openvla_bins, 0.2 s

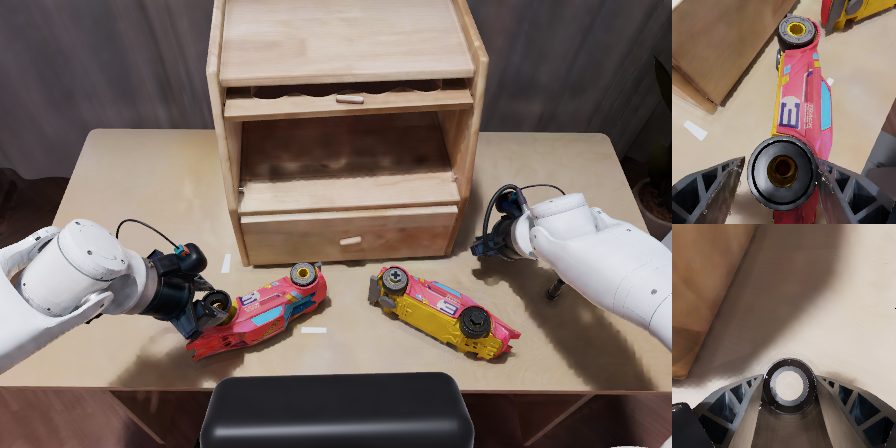R 297 40 1008, -19 10 98, 93 -28 22, 37. L -189 123 800, 44 27 86, 53 69 -49, 47. Camera 853, 1 -58 -81

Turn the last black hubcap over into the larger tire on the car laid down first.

128 128 128 128 128 128 0 128 129 131 128 128 128 4
